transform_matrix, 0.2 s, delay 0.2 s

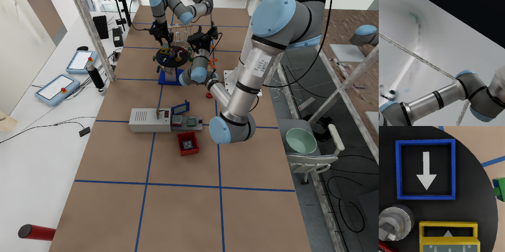R 566 -96 242, -10 -5 -99, 95 -30 -8, 56. L 308 95 494, -12 -94 31, -86 26 45, 72. Camera 377 1107 1048, 1 -55 -83, -100 -3 1
right matrix: 0.295 0.951 -0.097 0.566 0.953 -0.300 -0.049 -0.096 -0.076 -0.078 -0.994 0.242; gripper: 0.056
left matrix: 0.501 -0.857 -0.120 0.308 0.211 0.255 -0.943 0.095 0.839 0.448 0.309 0.494; gripper: 0.072

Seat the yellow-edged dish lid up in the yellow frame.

right matrix: 0.290 0.952 -0.100 0.565 0.954 -0.296 -0.048 -0.093 -0.075 -0.081 -0.994 0.231; gripper: 0.016
left matrix: 0.503 -0.856 -0.119 0.308 0.211 0.255 -0.943 0.095 0.838 0.449 0.309 0.494
